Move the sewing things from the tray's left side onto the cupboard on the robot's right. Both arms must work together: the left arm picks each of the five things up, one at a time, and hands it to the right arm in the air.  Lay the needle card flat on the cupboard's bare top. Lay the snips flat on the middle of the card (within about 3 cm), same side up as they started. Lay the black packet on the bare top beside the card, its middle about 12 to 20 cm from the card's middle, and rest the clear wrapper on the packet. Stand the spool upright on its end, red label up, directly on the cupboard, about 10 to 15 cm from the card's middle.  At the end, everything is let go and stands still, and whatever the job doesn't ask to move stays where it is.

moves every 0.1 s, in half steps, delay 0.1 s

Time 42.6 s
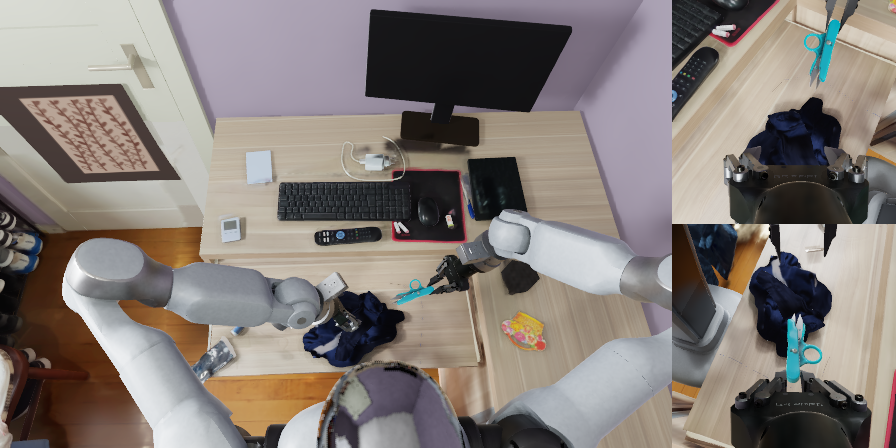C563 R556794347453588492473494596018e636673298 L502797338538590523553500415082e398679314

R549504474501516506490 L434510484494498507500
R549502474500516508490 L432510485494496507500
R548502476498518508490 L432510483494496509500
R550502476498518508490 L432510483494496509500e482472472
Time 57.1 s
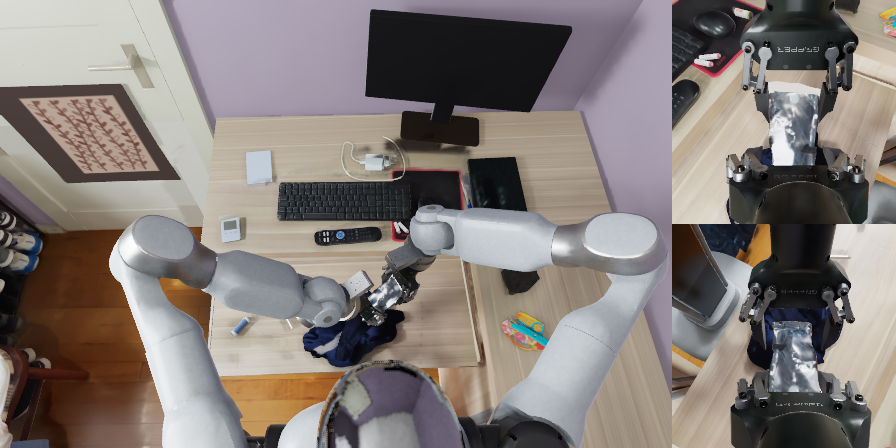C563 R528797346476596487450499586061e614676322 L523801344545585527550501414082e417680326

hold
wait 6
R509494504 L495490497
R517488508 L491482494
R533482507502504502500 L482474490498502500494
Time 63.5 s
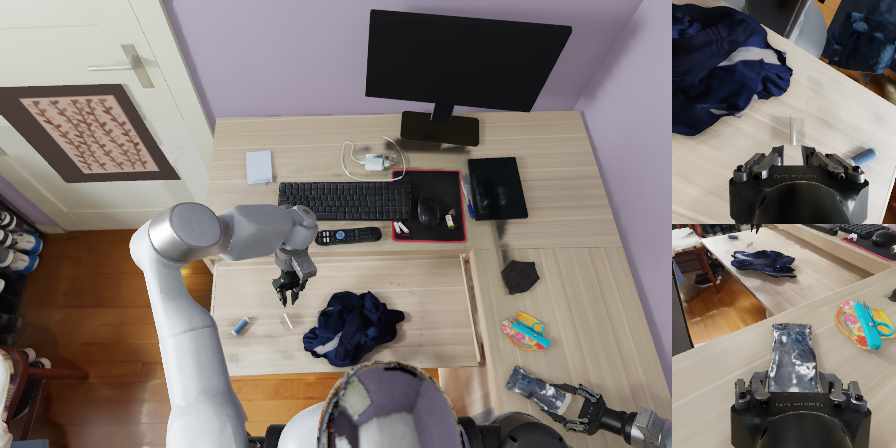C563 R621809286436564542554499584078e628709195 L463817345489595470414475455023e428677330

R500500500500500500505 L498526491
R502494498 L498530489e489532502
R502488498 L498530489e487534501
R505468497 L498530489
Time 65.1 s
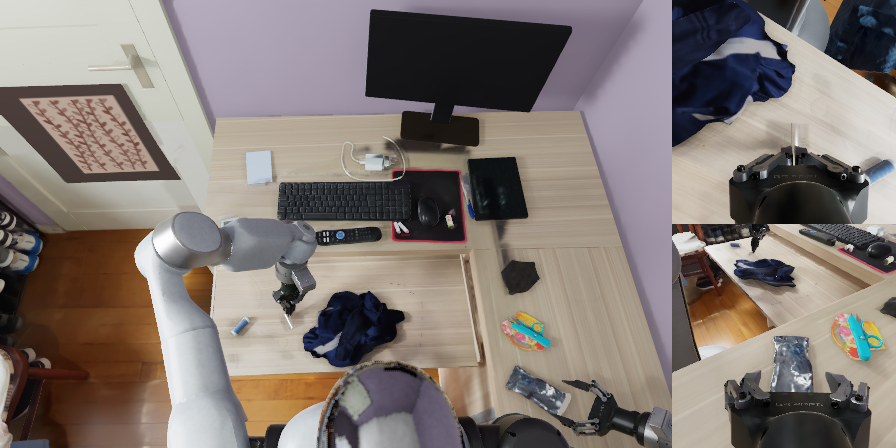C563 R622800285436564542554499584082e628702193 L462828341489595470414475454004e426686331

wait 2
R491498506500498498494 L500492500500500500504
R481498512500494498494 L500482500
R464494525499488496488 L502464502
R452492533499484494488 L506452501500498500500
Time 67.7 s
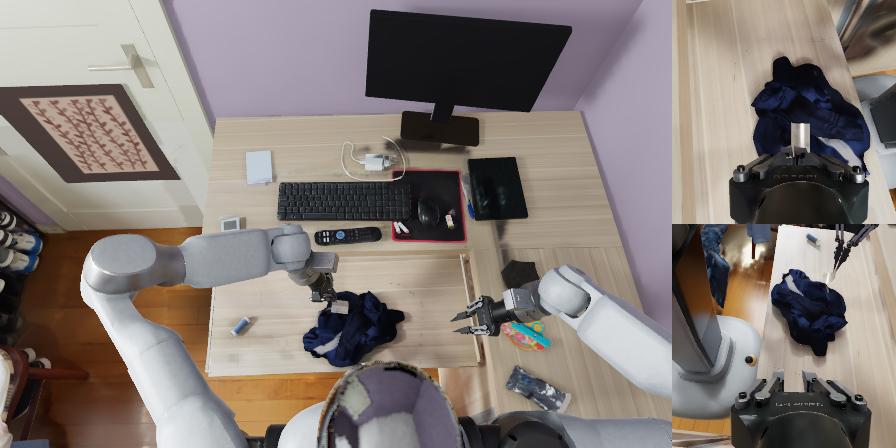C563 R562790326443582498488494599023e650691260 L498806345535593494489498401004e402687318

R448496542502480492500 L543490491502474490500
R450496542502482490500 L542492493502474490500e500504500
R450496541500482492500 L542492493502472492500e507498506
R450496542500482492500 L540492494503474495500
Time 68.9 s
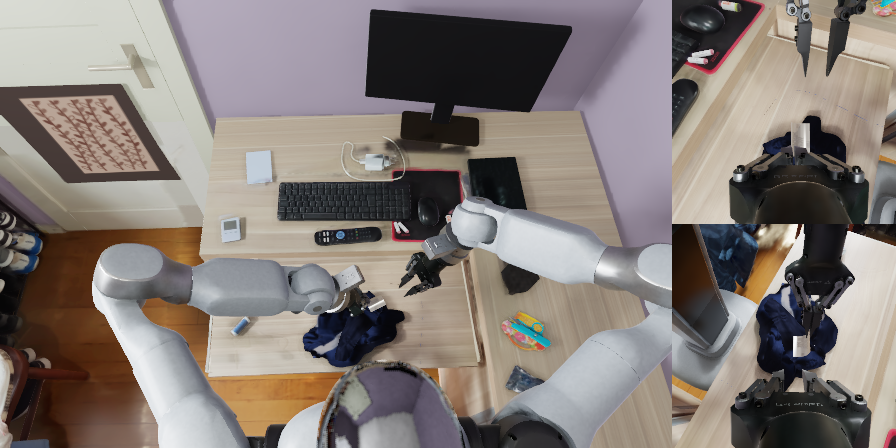C563 R534788345458589481455497589023e628680310 L519802344545587521542500409004e404694320

R485504511498494498500 L514496501502492498500
R488504510498494498500 L509500496500494500500
R494504509 L507498497
R495504505 L509498496500496498500e518478512
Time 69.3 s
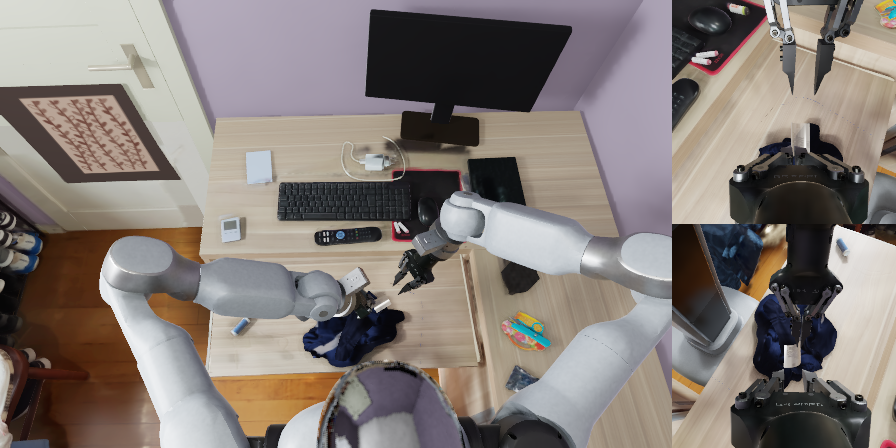C563 R532788347460589479452499588023e624680314 L521801344545586524546501411004e408691322

R495508503500498498500 L509498498500494498500e522474513
R495510503500496498500 L506498499502496500500
R495510505502496498500 L508498500502494498500
R497506503 L506498499
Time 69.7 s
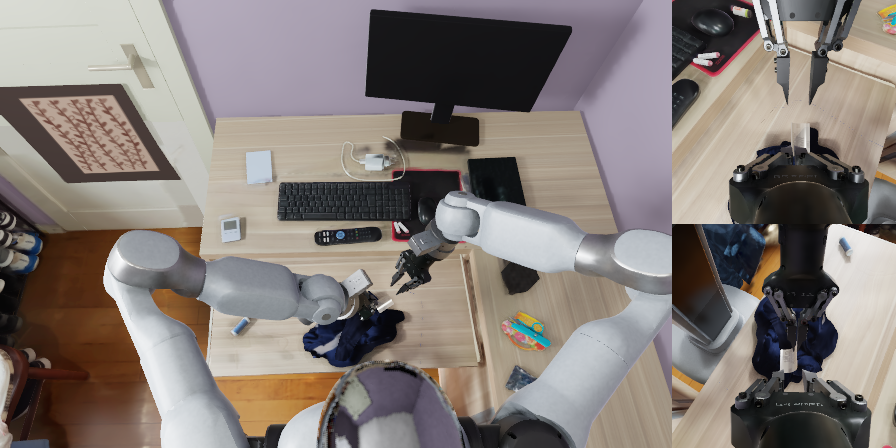C563 R530790347461590479450499587023e623680316 L523801344545585527550501414004e410689324

R500502502 L503500495e505494503
Le505492503
hold
hold
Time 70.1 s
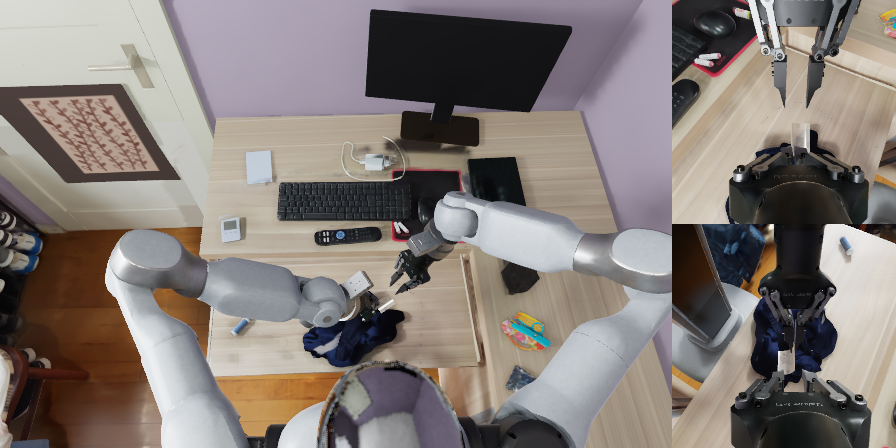C563 R530790347461590479450499586023e622680316 L523801344545585527551501414004e411689324

hold
R496510499
R492520498
R489528494
R491530494
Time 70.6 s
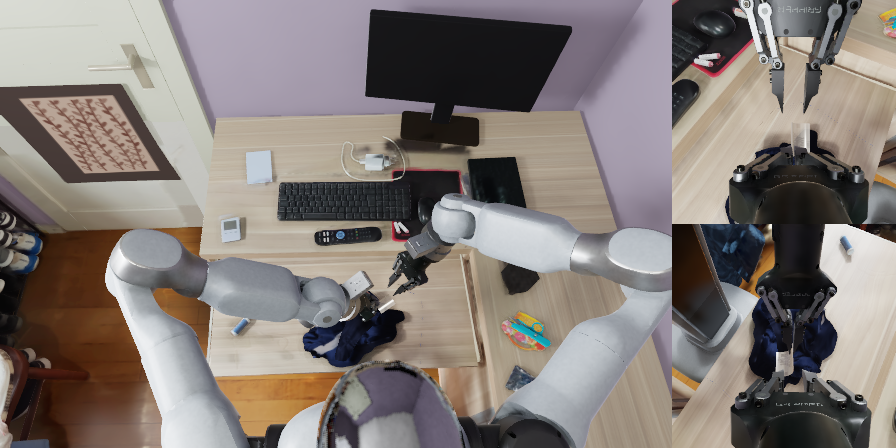C563 R528793347461590479450498586023e621681317 L523801343545585527551501414004e411689324

R491526492498500498500 Le509484504
R497516497 Le511482504
R497512497
R498514500
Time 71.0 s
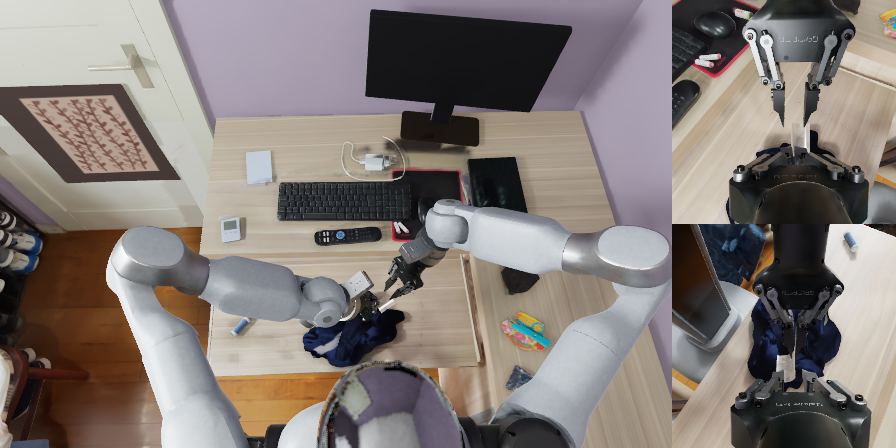C563 R527796346462590479449499586023e620683319 L523800344545585528551501414004e412687325

R498514498
R498512498
R498508500
R498510498
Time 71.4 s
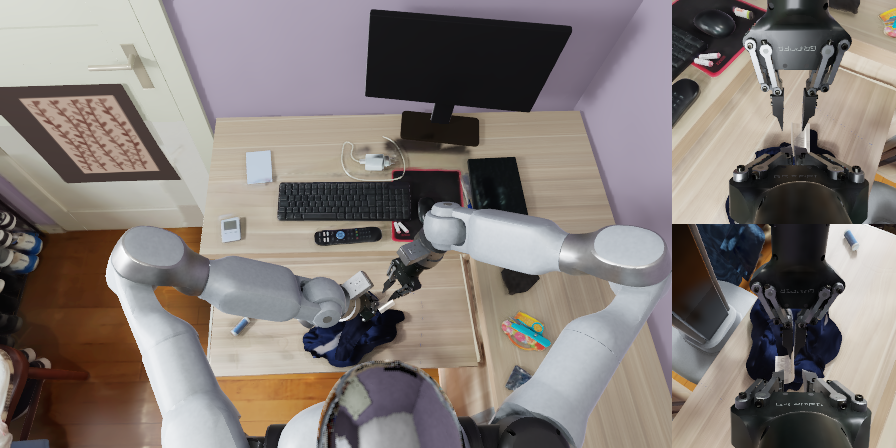C563 R526798345462590479449499586023e619684320 L523801343545585527551501414004e412687325

R498512500
R500510498 Le507488504
R502506500500500500494 Le507488504
R504502501500500500494
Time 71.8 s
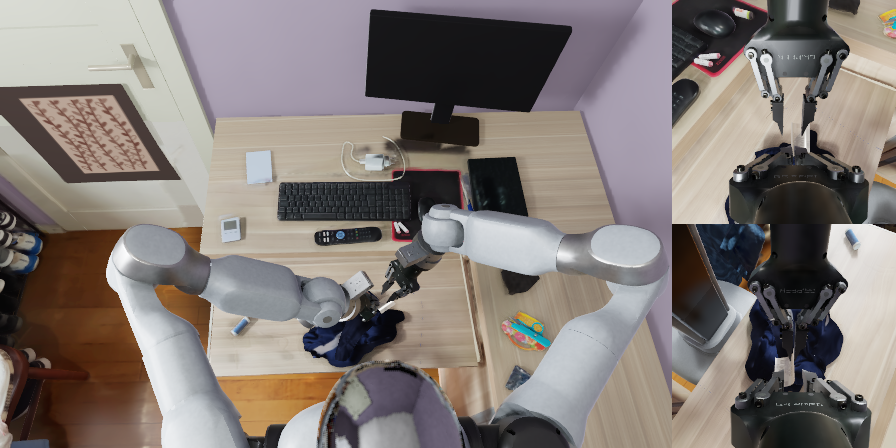C563 R525800345462590479449499586022e618685320 L523800344545585527551501414004e413686325

R502502500500500500489
R502502500500500500490
R502502500500500500491
R502502500500500498494
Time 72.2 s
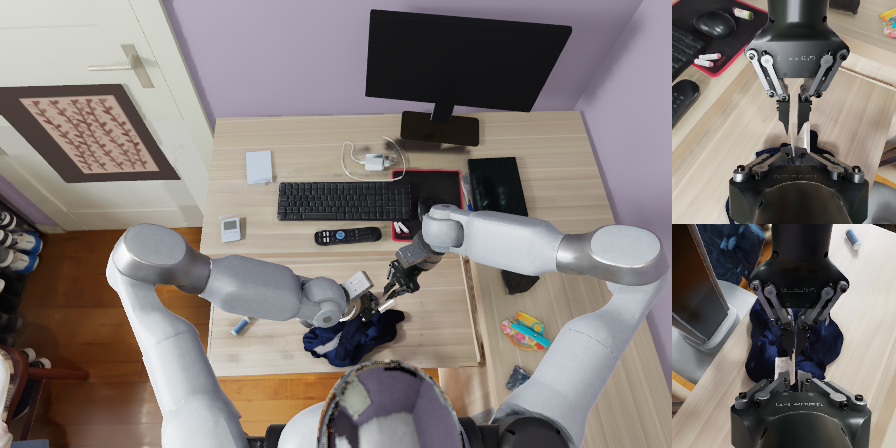C563 R526800345462590479449499586007e618685320 L523801344545585527551501414004e413686325

R502500500500500500495
hold
hold
hold
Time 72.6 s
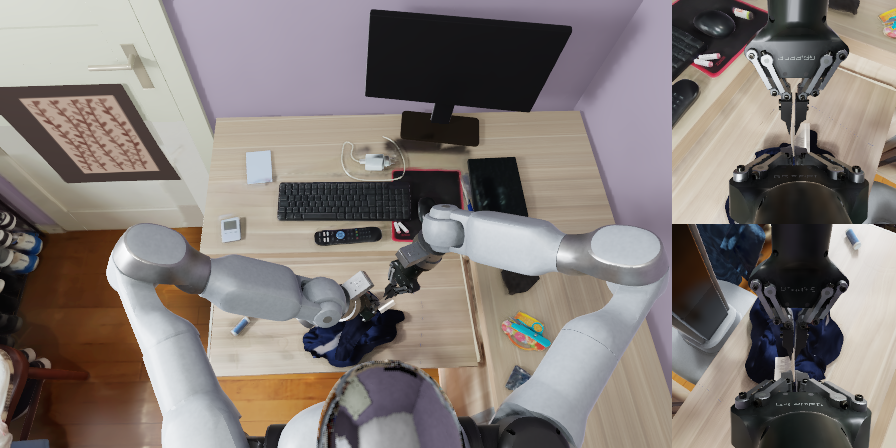C563 R526800345462590479449499586005e619685320 L524801343545585527551501414004e413685325

R500500500500500498504 L500500502500500500515
L500500502500500500515
L500500502500500500511
hold
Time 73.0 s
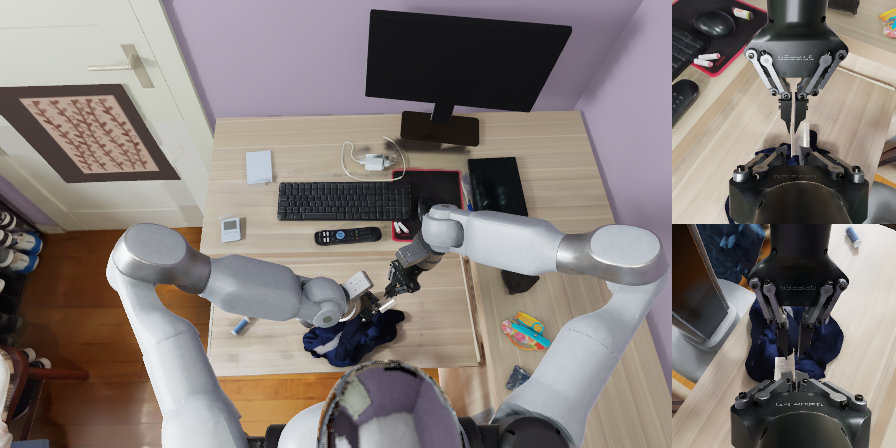C563 R526800345462590479449499586005e618685320 L524800343545585527551501414017e413685325

hold
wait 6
R509498506 L495492497
R516494510 L491484494
R532490513500504502500 L482474488500504500525
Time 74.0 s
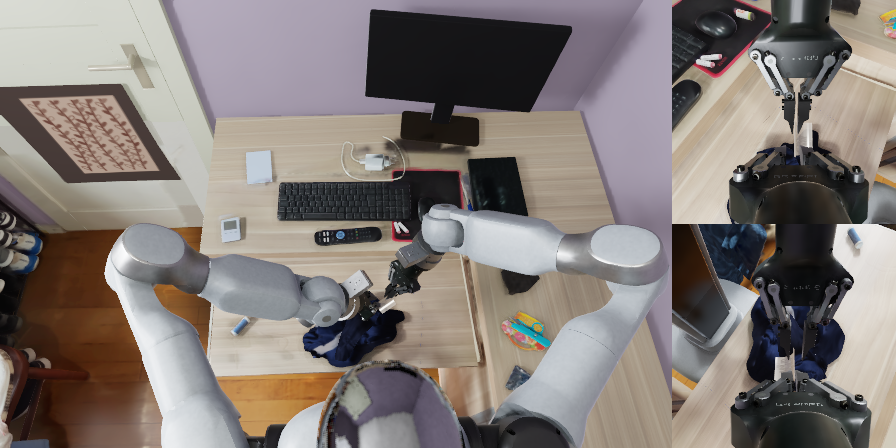C563 R527799345463590478449499586005e620684319 L522799344545585528551501414017e411684324

R544488514500506502500 L472468486500508500525
R551492499497512503500 L465482492503520503517
R548496484497516503500 L460496494505530505500
R547498469495516505500 L453506498507534506500
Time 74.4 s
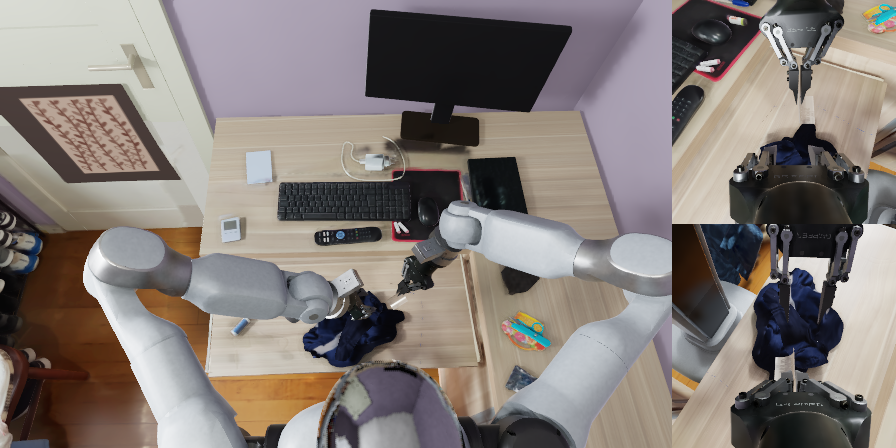C563 R536798345459589480455499589005e627684312 L516795341547585522537503407041e406678320

R546496467495516505500 L452508506507534506500
R547496469497518505500 L452512506507534508500
R546496467496518507500 L453510508507536506500
R548498467496516507500 L452510506507536506500
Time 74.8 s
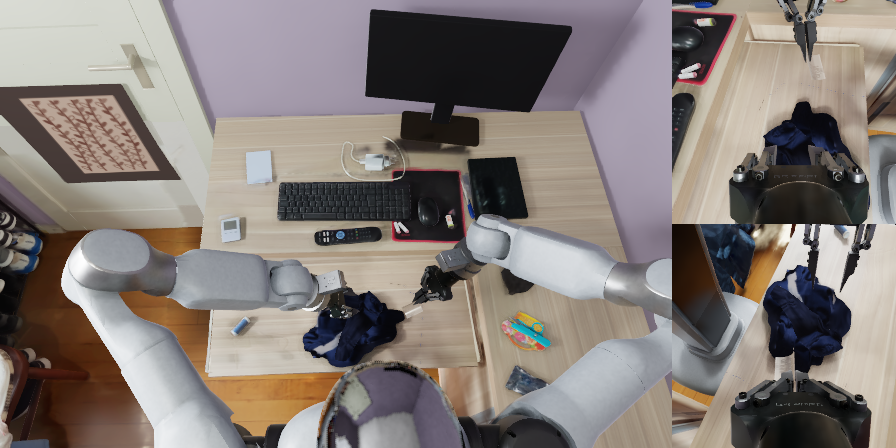C563 R546797338453587483466501594005e636685300 L507797341549586513510509401041e403672316

R547498469497516505500 L451510508507534506500
R546496469497518505500 L454508506507534506500
R546496467495518505500 L451508508507536506500
R548498467495518505500 L451508508507536506500
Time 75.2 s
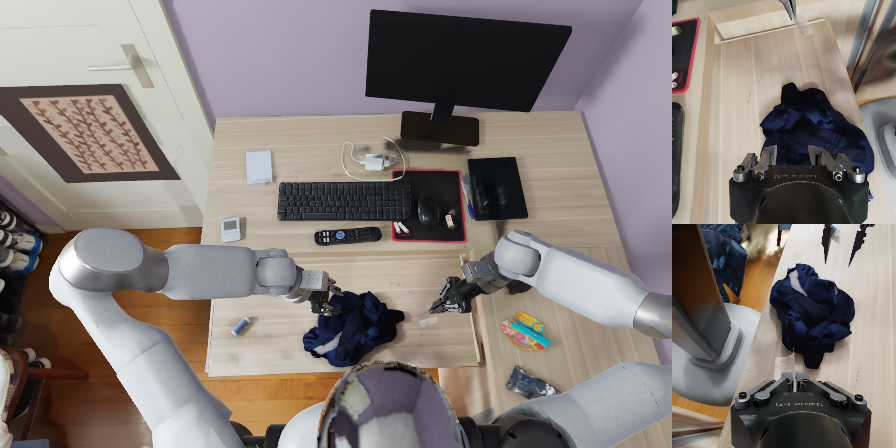C563 R555796332448584486478502597005e645686285 L497799342548588504482514403041e402668314

R547498469497518505500 L453510508507536508500e493498494
R548496467497518505500 L454510506507536508500e493502494
R546496467496516507500 L458510507507534504500
R546496469496516507500 L454510504507536506500
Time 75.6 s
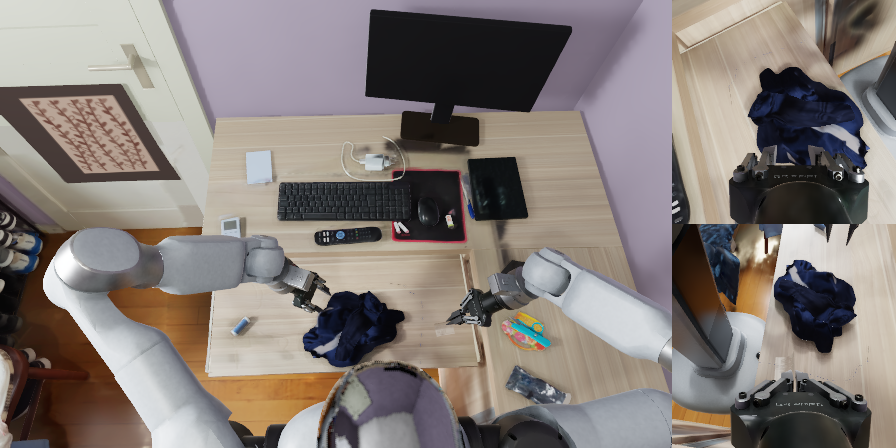C563 R565795326443582490489504599005e650690268 L488801342544590496456518412041e402666313

R547498471495518505500 L452508506507536506500
R545496471497518505500 L456508507507536506500
R545496471497518505500 L454510504507536506500
R546496469497518505500 L454510503507536506500e493506496
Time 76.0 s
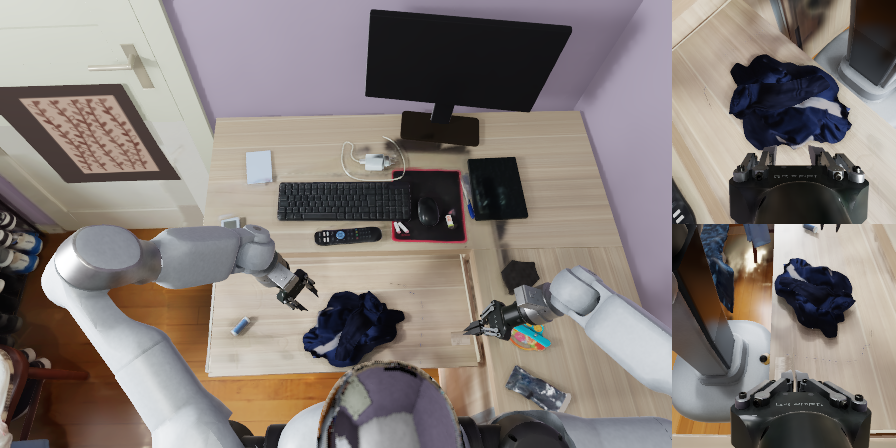C563 R574795319440580495501508600005e651694250 L478802343538592490433520429041e402665313

R547496471497518505500 L453510500507536506500e491508496
R547494473497518505500 L458510497505536505500
R550496476497518505500 L456512495505536505500
R553498474497518505500 L456510497507536506500
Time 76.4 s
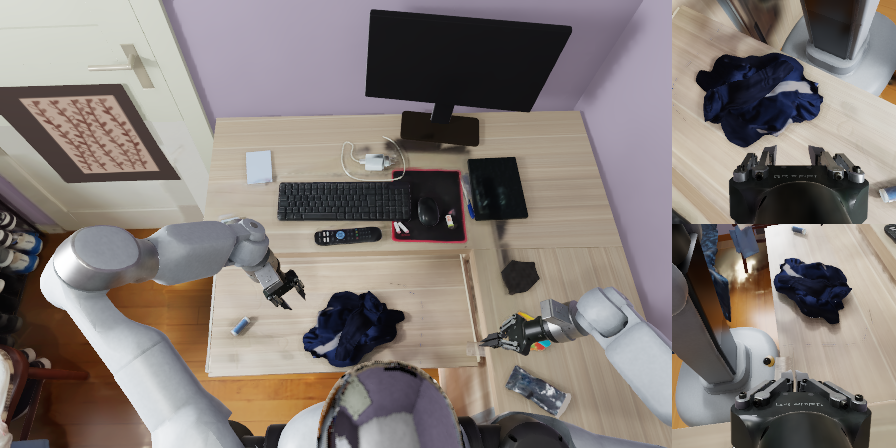C563 R582794313437577499511510599005e650698236 L470804342532594485417520448041e401666313

R553498472497520505500e477524426 L456510495507536506500
R553498472497520505500e476520429 L458510495507536506500e484512490
R551498474499518506500 L456510495505536505500e480514490
R553498474497518505500 L459510491505536503500
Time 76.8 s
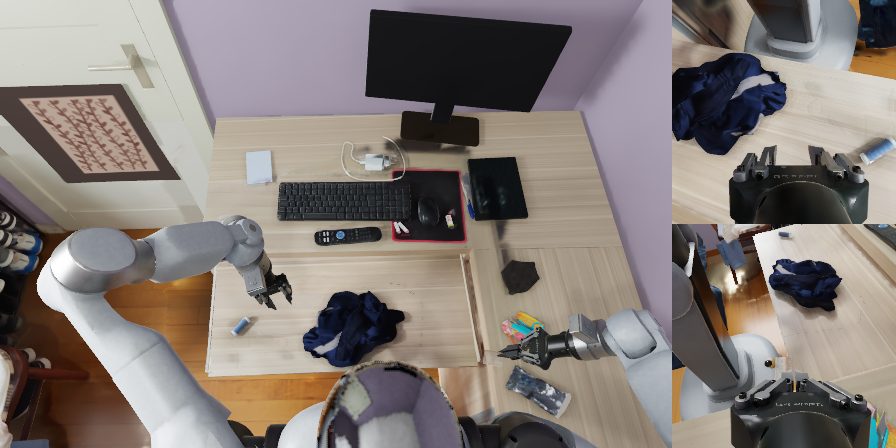C563 R592793307434575505523514596005e645701222 L460806342522596483405517474041e400666312

R553498470495520505500 L460510494505536503500
R553502472497520503500 L461510490505536505500
R551506470497518503500e485482466 L459512489505538505500
R551512470497518505500e492474478 L460512487505538503500
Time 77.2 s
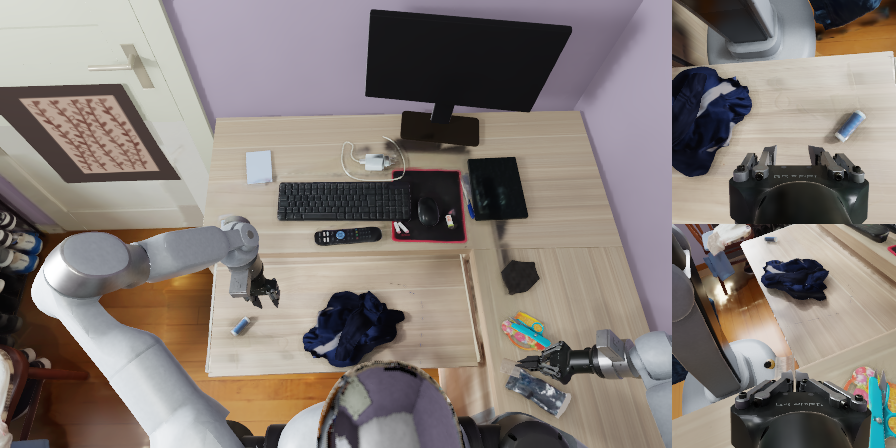C563 R601793302432572512534517593005e641702212 L450808341513598483401514503041e398667310

R554518469495518505500 L460512487505536503500
R554520469495520503500 L462510486503536505500e506486499
R552520468495520505500 L462512486503536505500e515478505
R546520469495516505500e497484493 L461508490505534505500
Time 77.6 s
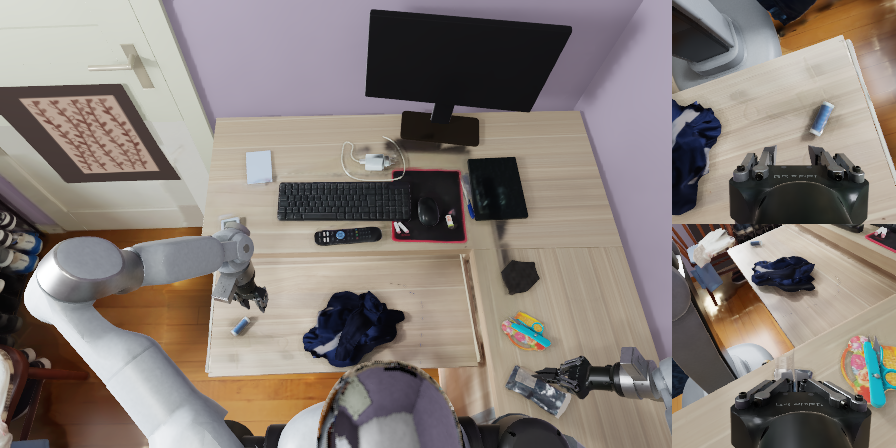C563 R611795296431570518544521587004e639699208 L441811340505599485405510530041e396667309

R540520474495514503500e502480500 L466508487503530505500
R533516478496510501500 L476506487502522502500e517478506
R524518485498508502500 L484510490502520502500e531472517
R517518489 L485510493503520505500
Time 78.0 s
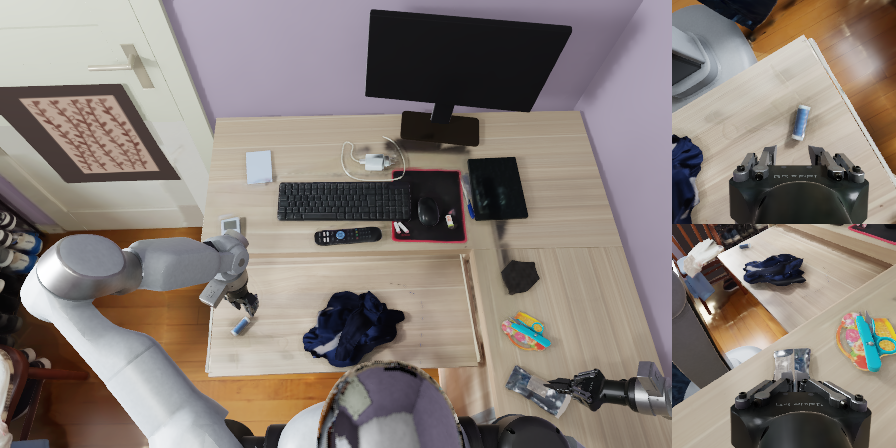C563 R618799291431568523551524583004e639698207 L434813340499599489414505551041e398663309

R514516493 L490512490502516502500
R511514496500504500500 L494510491500512500500e533480519
R509512496 L494508491500510500500e546472524
R507508495e505490507 L493502494500508502500
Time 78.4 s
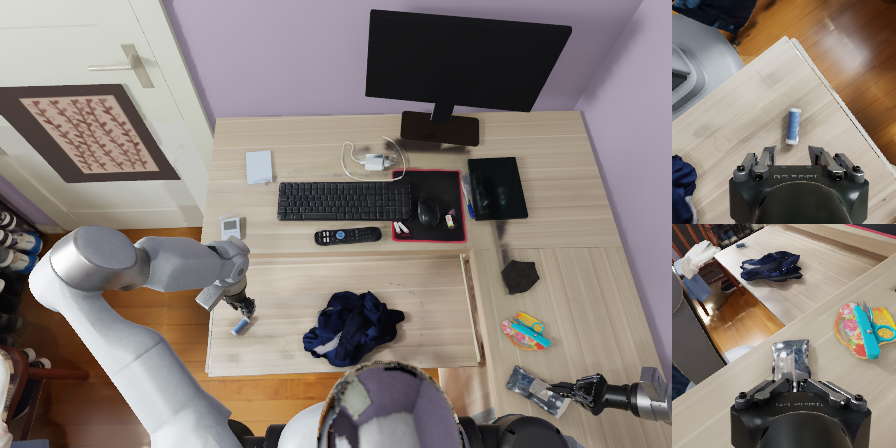C563 R619801290431568524552525582004e639698208 L432814339497600491419503559041e403660312

R507508497e506490509 L497506493500506502500
R507512495 L501510496500508502500e537490520
R507514497 L500514492500510502500e544488526
R504510499 L498510491500508502500
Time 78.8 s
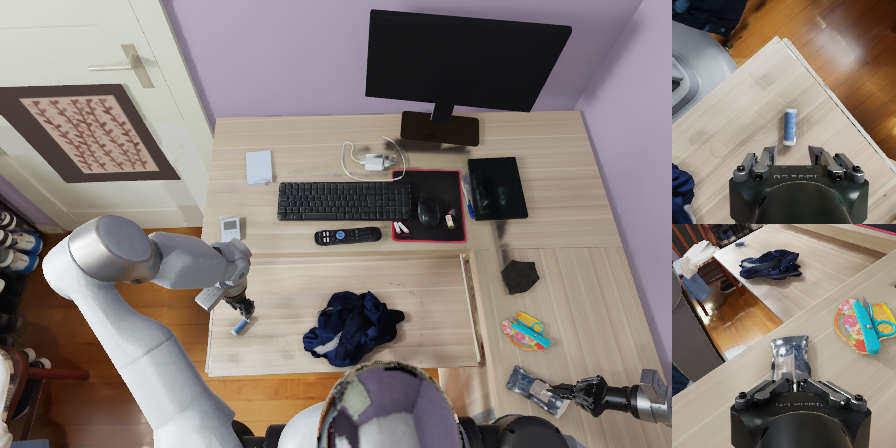C563 R620803290431568524552525582004e640697209 L431816339495600492423501563041e409658315

R504504499 L498506491
R504502499 L504502493
L503502495
L501502494
L502502492
L501502494
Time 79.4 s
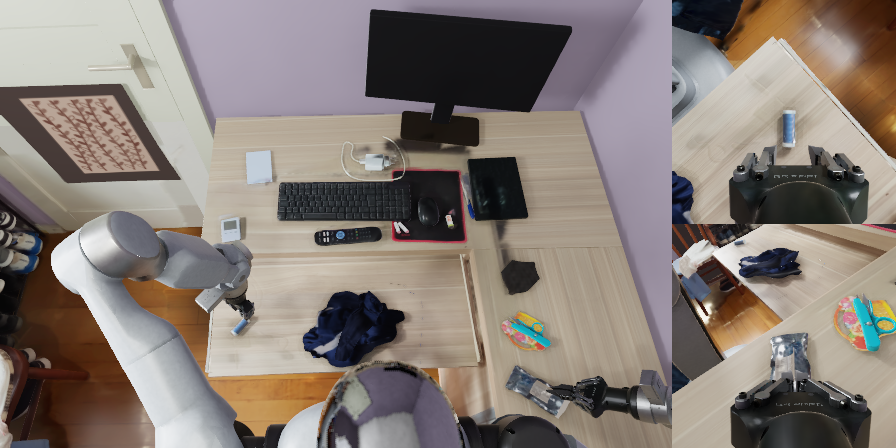C563 R620804289431568524552525582004e640697209 L431816339494600492424501564041e411658316

hold
hold
hold
hold
R500500500500500500515 L500506498
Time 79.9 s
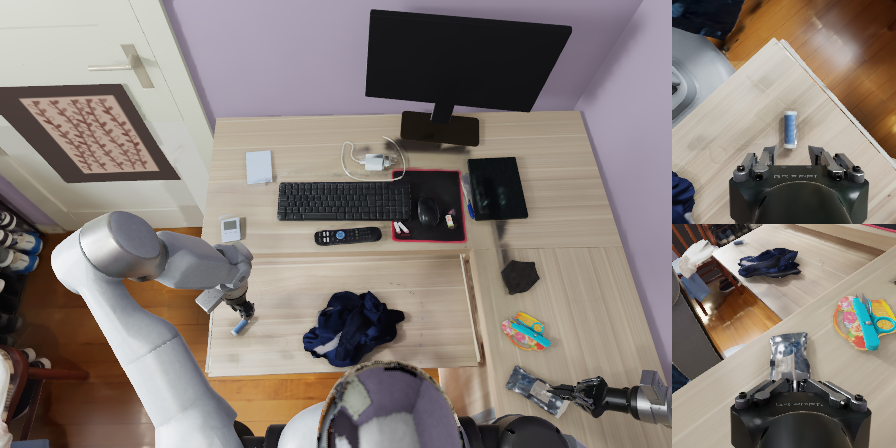C563 R621804289431568524553524581004e640697209 L431817338494599492424501564041e411658317

R500500500500500500515 L498512498
R500500500500500500511 L497520497
L496524499e519512516
R502494498 L497528497e521514519
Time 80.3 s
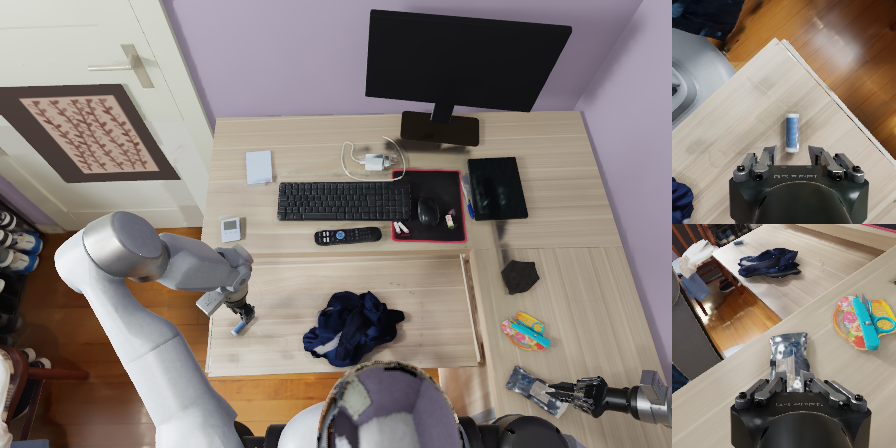C563 R621804289431568524553524581018e640697209 L431820337495599492424501565041e412660318

R507490497 L495530497
R513482497 L495528497
R515480495 L496522501
R515482495 L499516504
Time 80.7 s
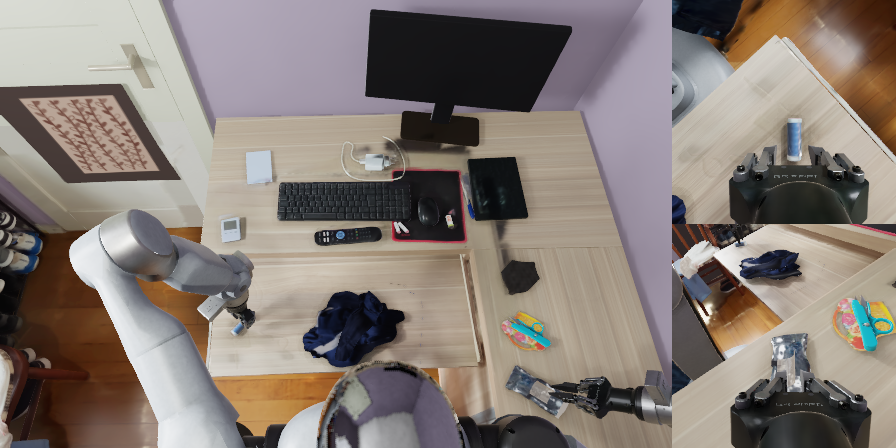C563 R622801289431568524552524582018e640697209 L430825336494599491424502565041e414664321

R513486497 L499512506
R511488498 L499508506
R509490498 L499506506
R507490497 L501506506
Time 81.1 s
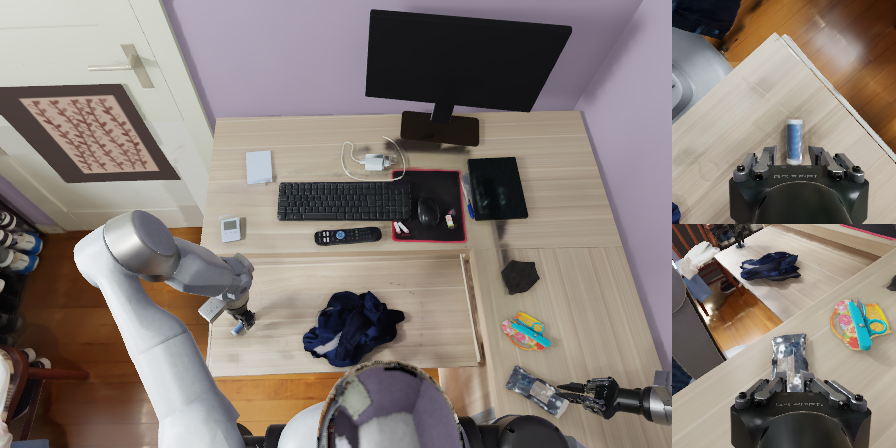C563 R624798288431568524552524582018e639696208 L430828335494599491424502564041e414666322

R507490497 L501506506
R509490496 L499504504
R507492497 L499502504
R504496499 L499502504502500500494
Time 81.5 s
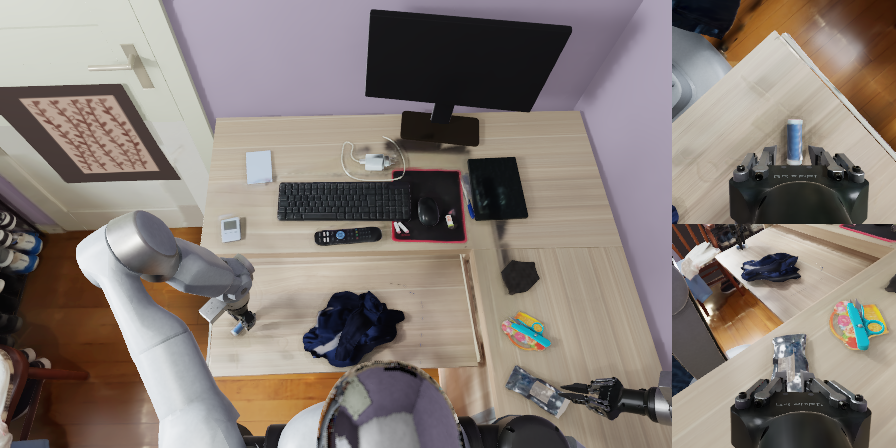C563 R626797288431568524553524582018e639696207 L430829335494599491424501565041e414667322

L499500504500500500494
L500500502500500500488
L499500504500500500488
L499500504502500500488
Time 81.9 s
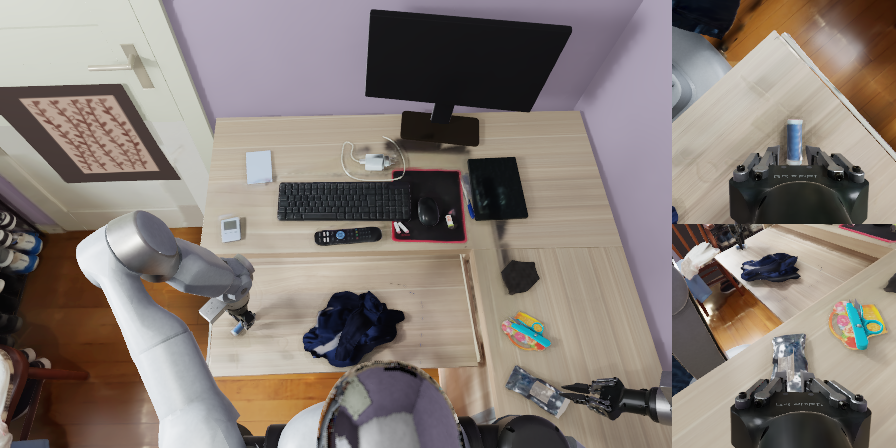C563 R626797288431568524553524582018e639696207 L430829336494599491424501565029e414667322

L501500504500500500488
L502500500500500500488
L500500502500500500488
L500500500500498500490
